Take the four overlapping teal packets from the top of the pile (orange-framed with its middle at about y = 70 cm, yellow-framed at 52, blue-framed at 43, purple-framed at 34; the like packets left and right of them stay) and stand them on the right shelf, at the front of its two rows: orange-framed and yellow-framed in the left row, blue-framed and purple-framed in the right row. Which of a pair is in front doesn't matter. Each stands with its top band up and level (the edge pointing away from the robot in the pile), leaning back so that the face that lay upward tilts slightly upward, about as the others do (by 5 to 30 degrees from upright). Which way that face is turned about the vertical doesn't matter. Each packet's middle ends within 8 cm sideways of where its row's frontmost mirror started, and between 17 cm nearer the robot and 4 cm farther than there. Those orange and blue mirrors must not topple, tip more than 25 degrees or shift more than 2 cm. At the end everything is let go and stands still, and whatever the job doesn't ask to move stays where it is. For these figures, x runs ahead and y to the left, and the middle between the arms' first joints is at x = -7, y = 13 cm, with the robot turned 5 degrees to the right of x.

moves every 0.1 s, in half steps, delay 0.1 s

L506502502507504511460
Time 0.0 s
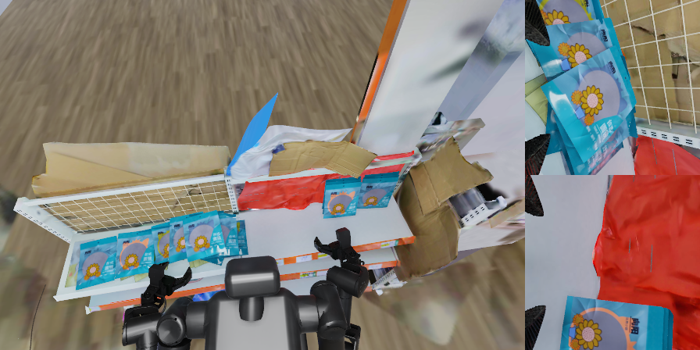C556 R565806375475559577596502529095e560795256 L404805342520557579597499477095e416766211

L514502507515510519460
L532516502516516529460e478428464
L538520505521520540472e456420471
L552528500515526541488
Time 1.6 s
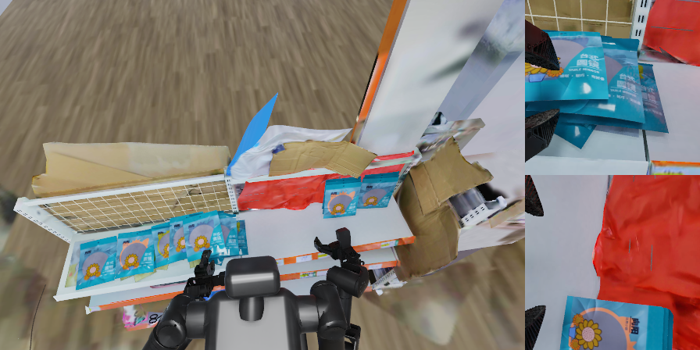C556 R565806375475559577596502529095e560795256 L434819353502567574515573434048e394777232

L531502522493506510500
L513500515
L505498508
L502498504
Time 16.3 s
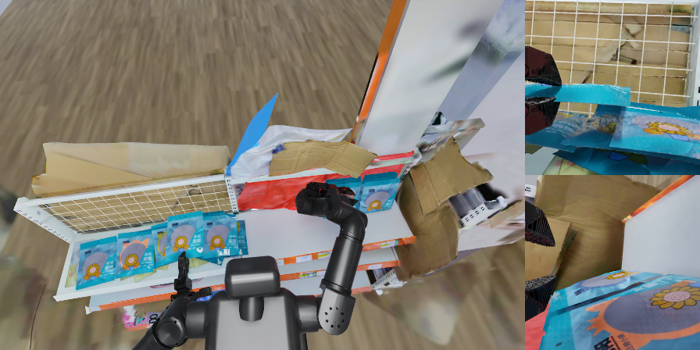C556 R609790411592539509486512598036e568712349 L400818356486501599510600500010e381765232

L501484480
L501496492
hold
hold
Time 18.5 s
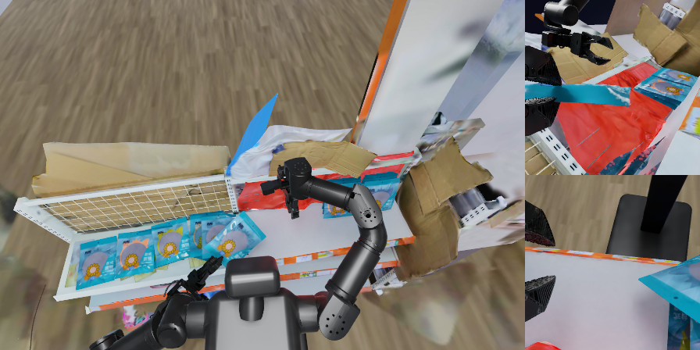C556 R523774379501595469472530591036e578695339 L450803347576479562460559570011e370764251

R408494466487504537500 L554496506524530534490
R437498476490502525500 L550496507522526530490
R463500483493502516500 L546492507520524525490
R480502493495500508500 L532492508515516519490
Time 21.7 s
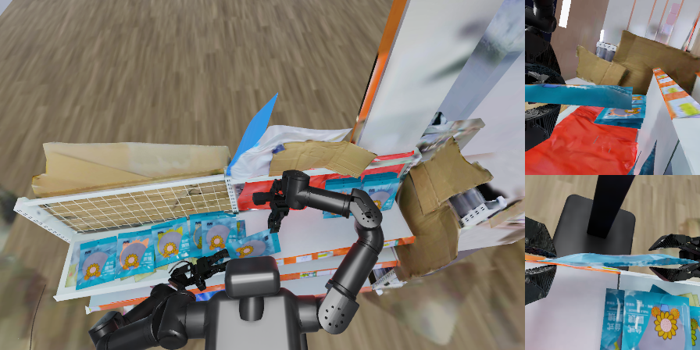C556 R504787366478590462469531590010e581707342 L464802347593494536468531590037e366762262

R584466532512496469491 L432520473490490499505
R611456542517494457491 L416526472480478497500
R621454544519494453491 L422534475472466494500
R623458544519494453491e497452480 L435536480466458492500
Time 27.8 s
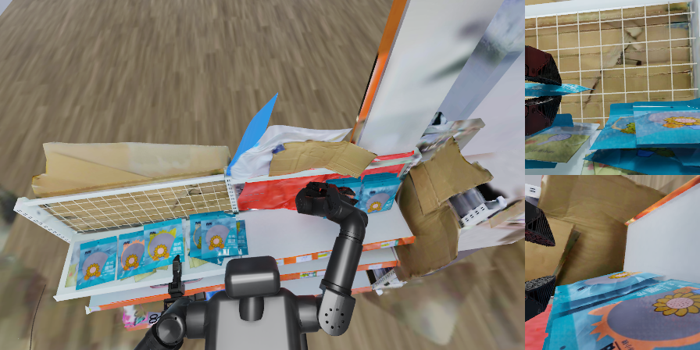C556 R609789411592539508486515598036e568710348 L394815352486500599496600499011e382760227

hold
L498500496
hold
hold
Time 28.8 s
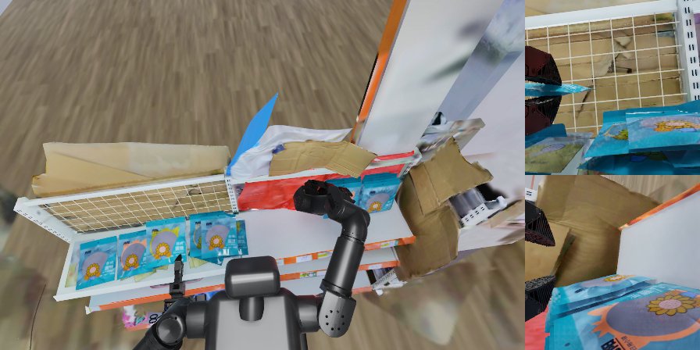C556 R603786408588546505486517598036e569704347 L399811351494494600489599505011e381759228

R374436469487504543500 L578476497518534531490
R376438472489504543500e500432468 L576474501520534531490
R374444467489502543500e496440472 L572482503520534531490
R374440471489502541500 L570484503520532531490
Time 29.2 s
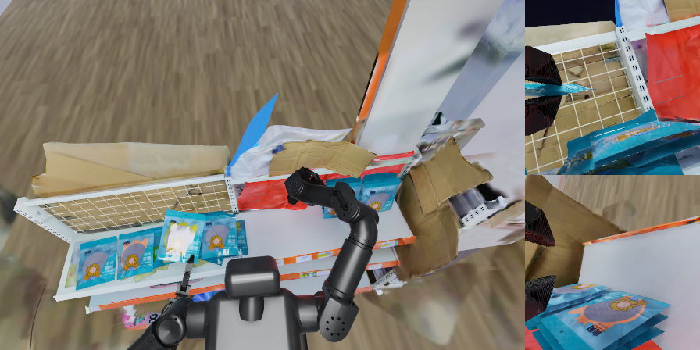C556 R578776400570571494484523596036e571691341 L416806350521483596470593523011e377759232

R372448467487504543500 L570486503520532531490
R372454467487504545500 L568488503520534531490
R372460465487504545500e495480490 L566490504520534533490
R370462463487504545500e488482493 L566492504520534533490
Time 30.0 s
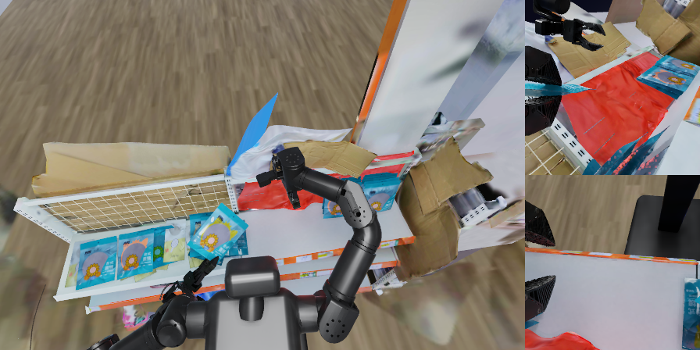C556 R525760384513595473474530592036e569685338 L445803347572482567455561565011e369761247

R382488462485504541500 L562496506522532532490
R396492469486504535500 L562498506520532531490
R427498477490502525500 L556494508520530527490
R455500485495502516500 L549492509518526523490
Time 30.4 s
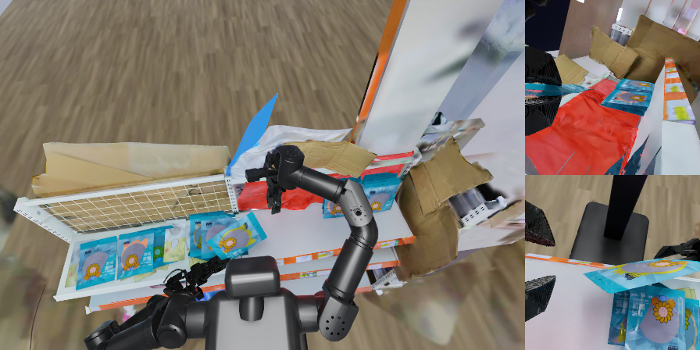C556 R502757377486592464469531590036e568689341 L458805346589493545462542583011e366761256

R481500491496500506500 L535494510513518517490
R496502496 L521492511509510511490
L509494509506504504490
Re498492496 L503494508
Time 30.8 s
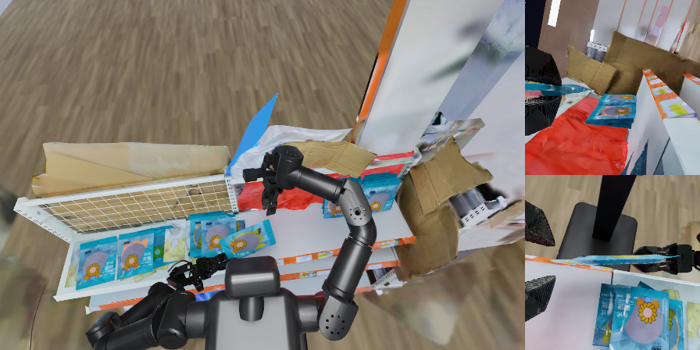C556 R498757375482591462468531589036e568690341 L465804346594501533468531589011e365761261

Re498490496 L500496506
L500496506
L500496506
L500496506
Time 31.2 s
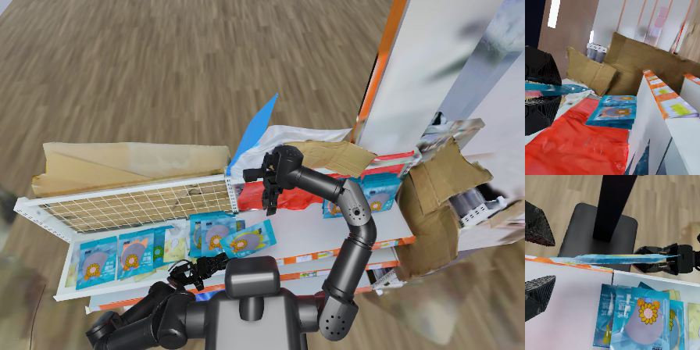C556 R498757375482591462468531589036e567689341 L465804346594500533468531590011e366762261

L500498506
hold
hold
hold
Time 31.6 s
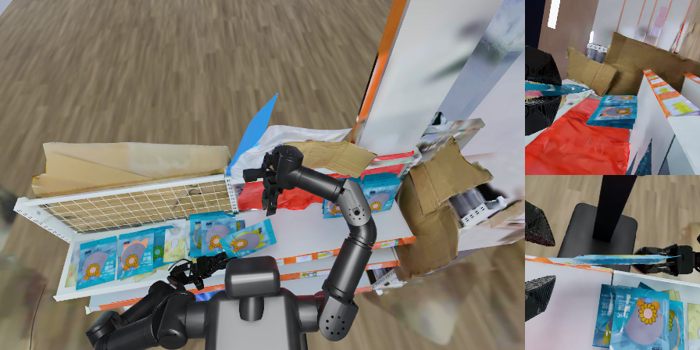C556 R498757375482591462467531589036e567689341 L465804347594500533468530590011e366762262

hold
R496516494
R493530485
R492552473498502500500
R492566469
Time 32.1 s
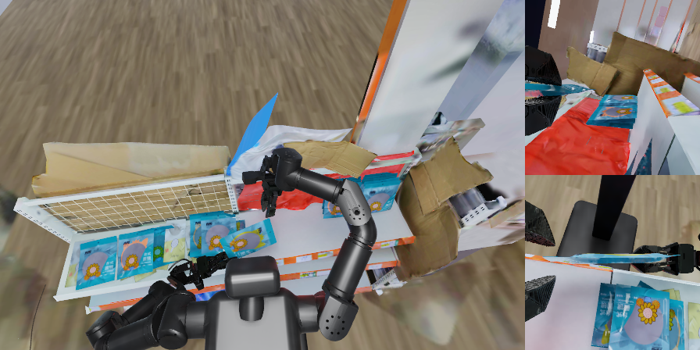C556 R497761374482591463468530590036e568690341 L465804347594500533468530590011e366762262

R494554472496500500489
R495536480496500500489
R499518490498500500467
R500506494498500500472
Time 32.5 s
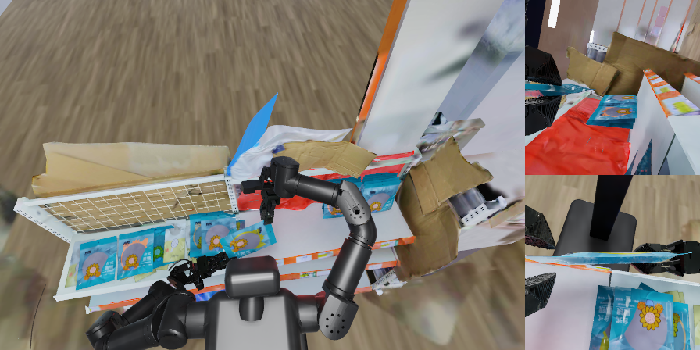C556 R496770370481591462468531590024e569693343 L465804347594500533468530590011e366762262

R500502496498500500482
R500502498498500500491
R500502498498500500491
R500502498500500500491
L498498498500500500537
L496498498500500500537
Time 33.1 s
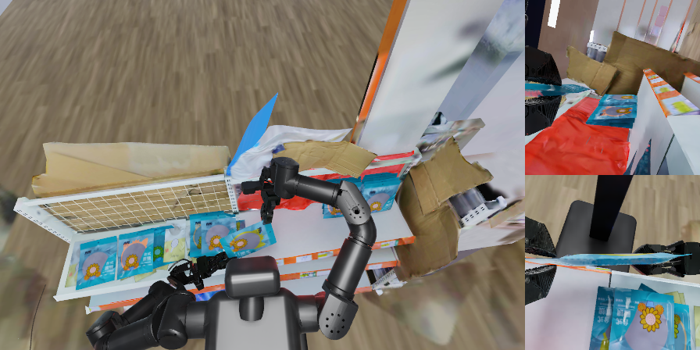C556 R496771370481590461468532589010e569693343 L465804347594500533468530590013e365761262

R518498505503498490491 L477500490500500500530
R533496512507498480491 L457504481498500500513
R553492524512496467491 L422516473490492497505
R568488529517492457491e462466495 L398520467484484493500
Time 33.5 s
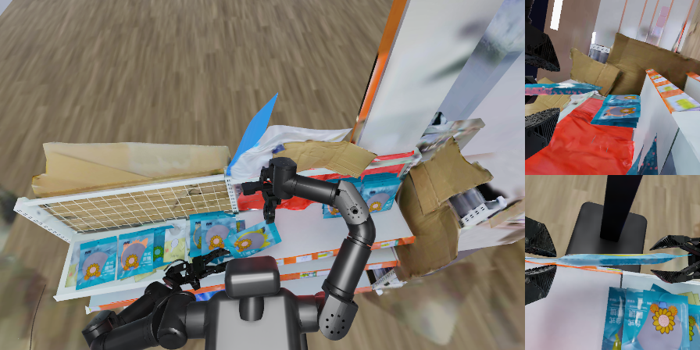C556 R501771371491593463470533590011e567691342 L458802346594498534468530590045e363757262

R576490533519492453491e458466493 L386532466473474486500
R574496531517492453491 L384536468465466482500
R578500531517492451491 L390538469461464479500
R578502531517492451490 L396536469461464477500
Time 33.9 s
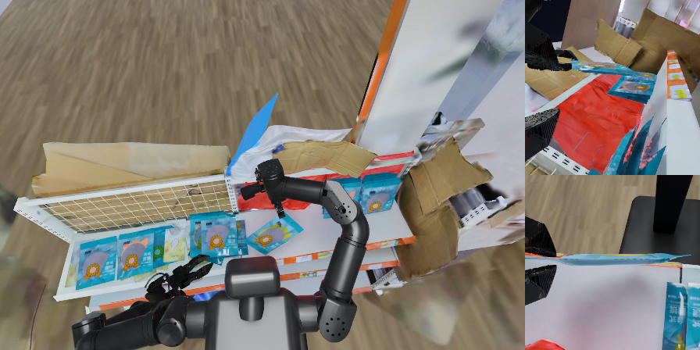C556 R516770377524594475476531592011e558685341 L435804343584494554455549575046e359745261

R578510531517492451490 L404534469463464477500e492462501
R580514531517492451490 L410532470464464475500e491462507
R582522530515492451490 L412530472464464475500
R582528532515492451490 L416530470462466475500
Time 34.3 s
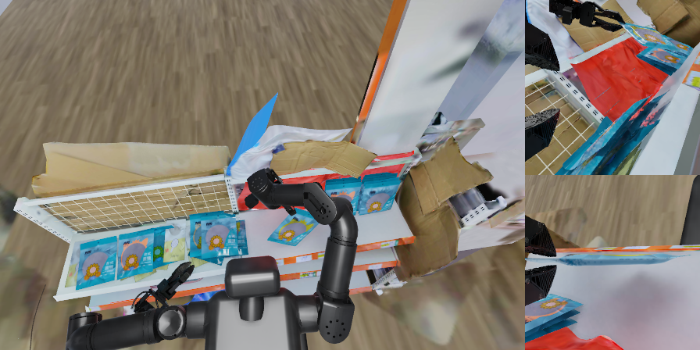C556 R533772384556582488481527594011e548683341 L413808341564496577449572547046e357737260

R584542532515492451490 L412526472462466475500e516464411
R586552532515492451490 L407520480465464478500
R596558537513494455490e468576536 L409520486467464478500
R603558543511494459490e491592540 L413520484467466478500
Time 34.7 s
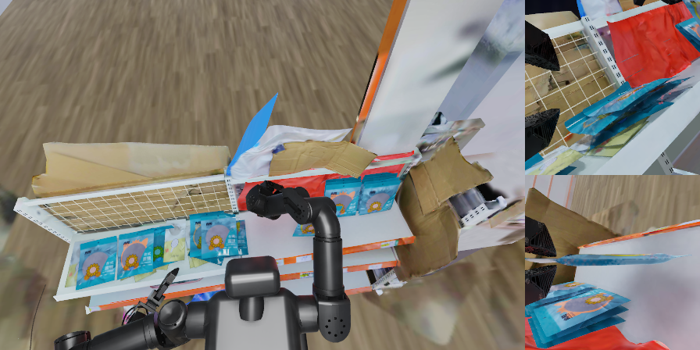C556 R550780392580559501484520597011e537690345 L395813338543507590456589514046e360730247

R609556543506498470490 L415520484467468480500
R607548545504498476490 L415520484467468480500
R595532546505498484490 L417522486467470482500
R584526540503500492490e549546513 L417522486467470482500
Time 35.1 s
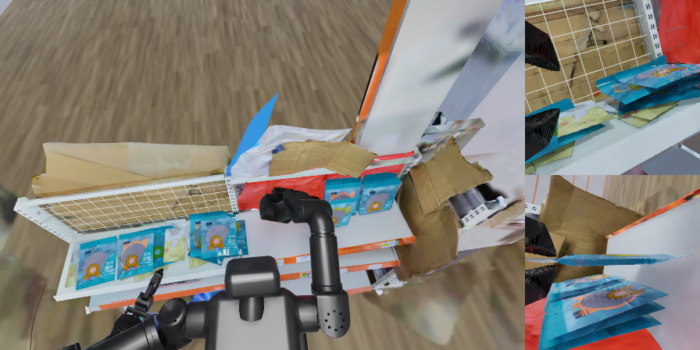C556 R570790402591542506485518597011e538704351 L377817336522524595472594483046e363723239

R558516530e549534509 L417522488467470482500
R541514513500504498490 L415524488469472484500
R518506507 L417524488469472486500
R508502505 L415526488467472486500
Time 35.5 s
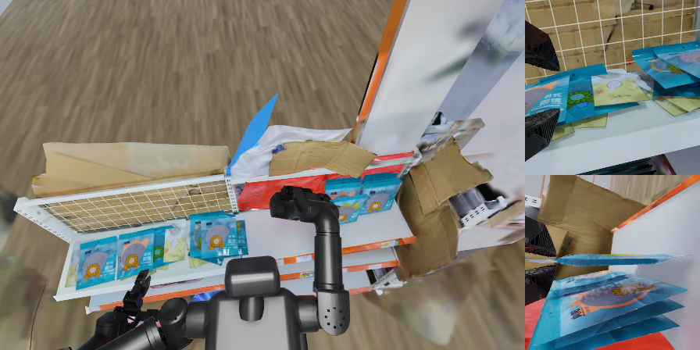C556 R580793407592539506486518597011e545710353 L360822335506543590491590457046e365718237

R502498502 L420526493469472484500
Re514504501 L422528495471472486500
R502498502e516504501 L444530498473476488500
R504504500 L464530502475480490500
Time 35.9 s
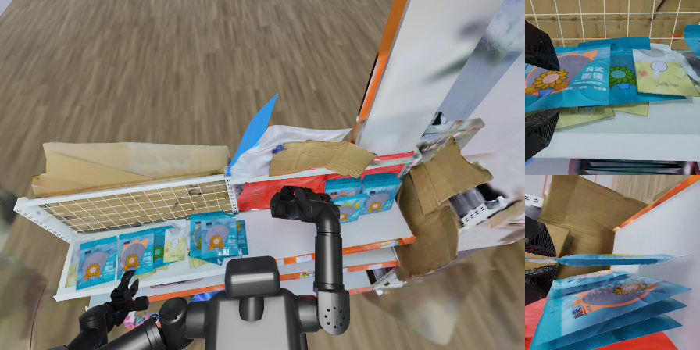C556 R581792407592538506486518597011e546711353 L343828334494562578512578439046e365716237

L484524503482486493500
L500518504490492495500
L504512500494498498500
L504504500
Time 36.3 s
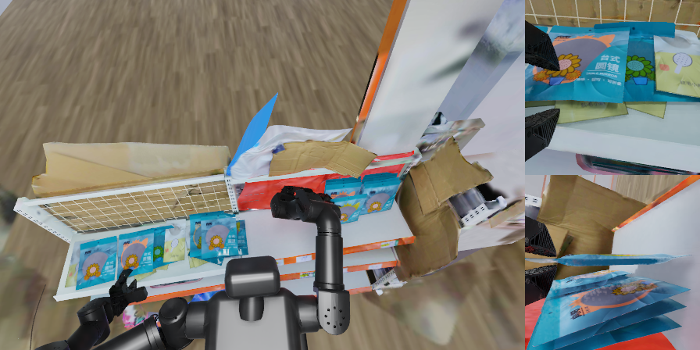C556 R581793407592539506486518597011e546711353 L340832335490570571522571433046e364717240

L502502498
L502504496
L502504496
L502504496
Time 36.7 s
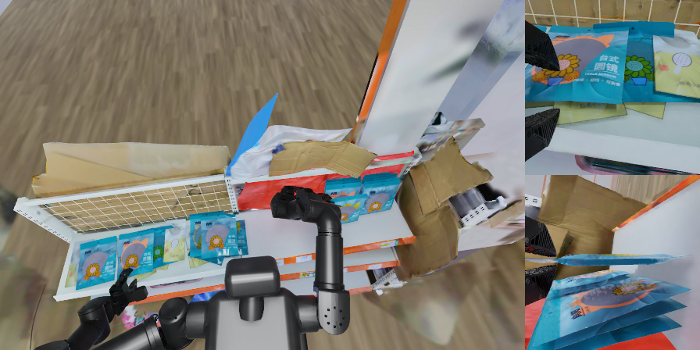C556 R581793407592539506486518597011e547711353 L340832335490570570522570432046e363717240

L502504496
L502504496
L500502496
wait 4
R497504510 L499508518
R495508520 L498514536
R494510524 L497510546
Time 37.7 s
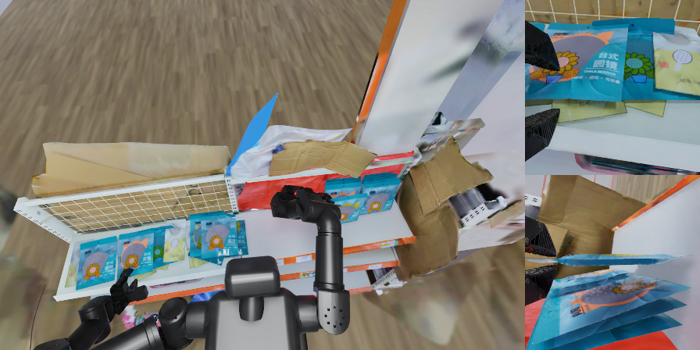C556 R581793409592539506486518597011e546712353 L340833336491571569522570431046e363718242

R494512524 L493502552
R495512518 L492498554
R495512512 L492496556
R498512506500498500515 L495500548
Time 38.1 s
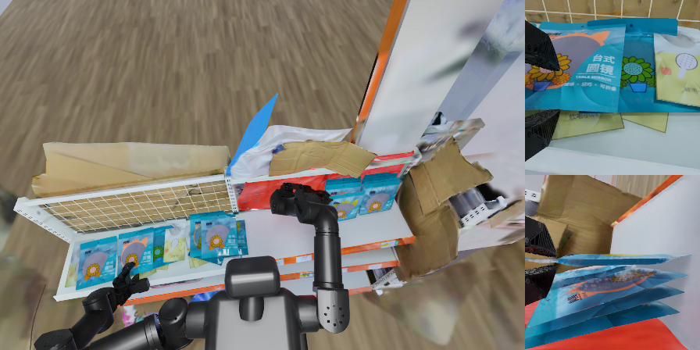C556 R580795413592539506486518597011e545716353 L339836344491572569522569431047e360721247

R498510502500498500515 L493502540
R496504500500500500512 L496502534
R494500500500500500505e508506501 L496500532
R468498496e494504500 L495496540
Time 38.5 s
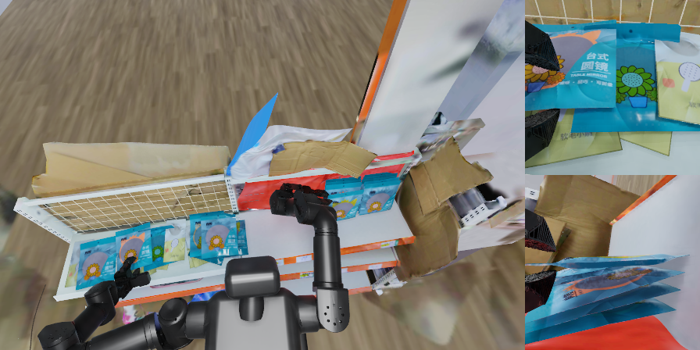C556 R580796414592538507485518597024e544717354 L338836351491571570521570432047e358724251

R445500488 L495492548
R416486474500500500512 L498480536520498501500
R402476461500498500512 L501468522540498505500
R419468458500496502510 L502474502544500505494
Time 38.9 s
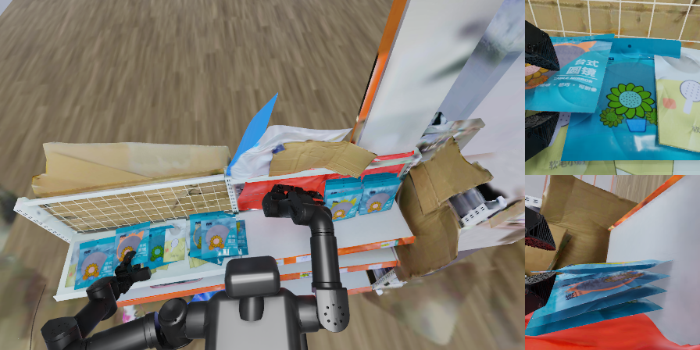C556 R568794409592538505487518597029e540717353 L337834357489564576521576439047e358726255

R443464458 L502478498544500505494
R473474478 L502486496544500505482
R490490495 L506492494544500507484
L507500492542500507470
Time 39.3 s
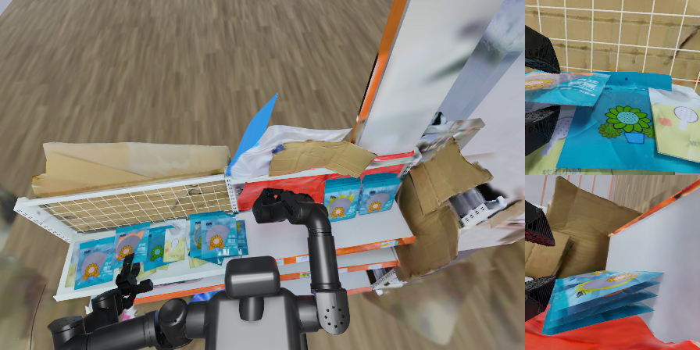C556 R558789403592539507485518597036e536711352 L337828357487534593517593468036e357730259

L509506493542502505477
L506506496522502503475
L508512497500504502484
L501478490506500500489
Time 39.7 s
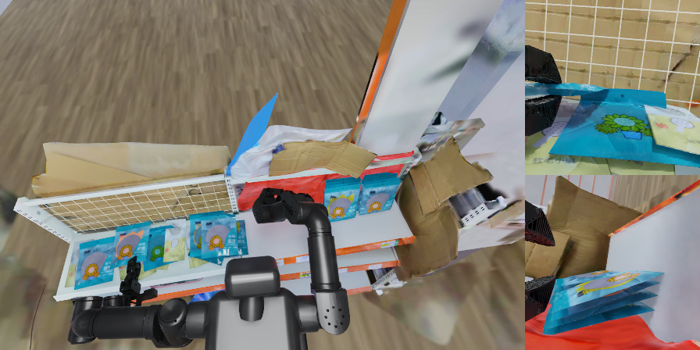C556 R558789403592539507485518597036e536711352 L338829355486513598515598489011e356737273

L503462482512500501489
L502448468514500503490
L505440460516500503490
L500444464516496501490
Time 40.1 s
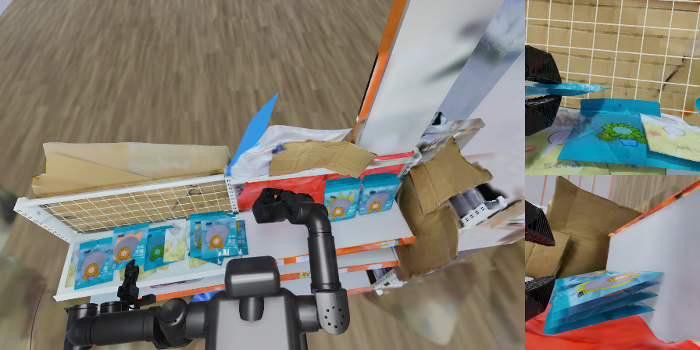C556 R558789403592539507485518597036e536711352 L339822349487507599513599495011e356734267

L502454474512498501490
L501472492508500501490
L498486502
L502494506e503504492
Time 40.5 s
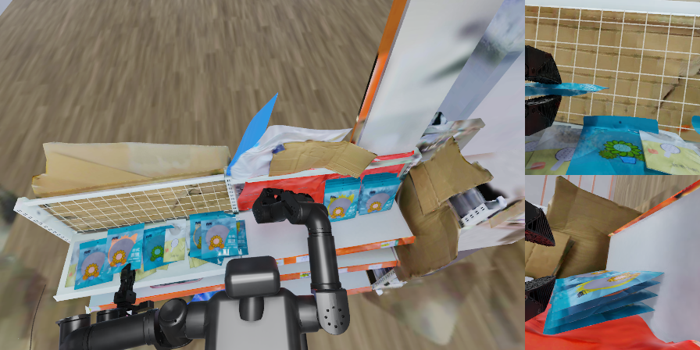C556 R558789403592539507485518597036e536711352 L340816343487501599513599500011e357732260

L500494504e503504490
L497492508
L499492510
L500494506
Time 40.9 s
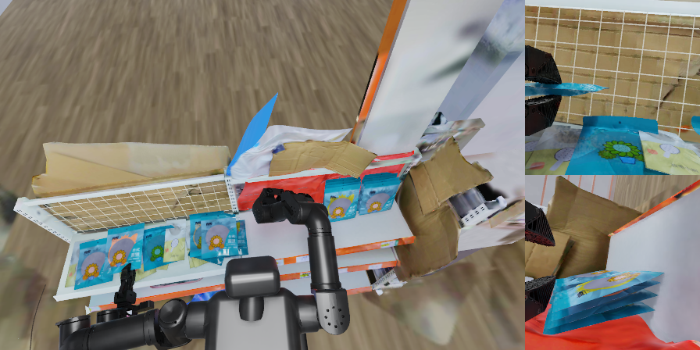C556 R558789403592539507485518597036e536711352 L340816344487501599513599501011e357732259

L500496502
hold
hold
hold
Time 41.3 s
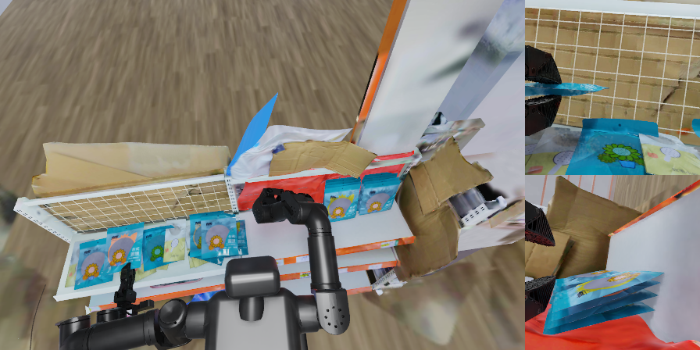C556 R558789403592539507485518597036e536711352 L340815344486500599513599502011e357732259

hold
R485488491497502510500 L528492502503506508490
R469476484493504520500 L556482502509512515490
R447456478490506535500 L600472503516520523490
R434446469487508547500 L630470503518528529490
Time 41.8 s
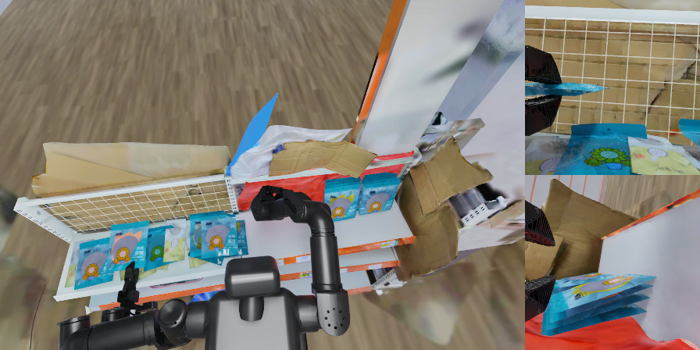C556 R554787400588548503485521597036e539706351 L348812345493494600504600507011e357733259

R428440469486508553500e552418471 L644474504518532531490e499516522
R428444469484508553500e548428469 L640480499520530533490e497522546
R428442473487506551500 L636482503522530534490
R428450471489506551500 L638482507522534534490
